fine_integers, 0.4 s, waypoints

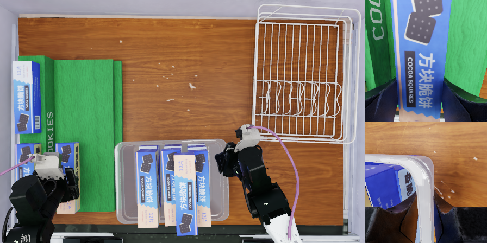R 335 -112 101, 45 38 -81, 3 -91 -41, 17. L 260 352 115, 47 5 -88, 5 -100 -3, 52. Camera 452 8 971, -2 0 -100, 2 -100 0
33508,-11227,10080,-26449,920,-6339,1664,25989,35244,11536,-30095,-612,-7493,5210

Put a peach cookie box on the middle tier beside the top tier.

33511,-11225,10080,-26450,920,-6341,0,26389,35271,10025,-30376,-237,-7825,1104
